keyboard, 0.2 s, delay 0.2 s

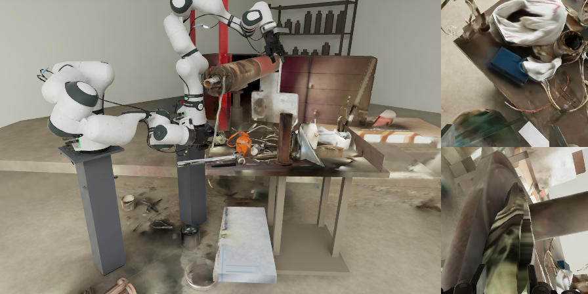R -27 469 1385, 64 31 70, 43 -91 1, 42. L 333 119 1702, 31 88 -35, -73 -1 -68, 89. Camera 505, 0 35 94, 100 0 0

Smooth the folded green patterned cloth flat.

R> x1
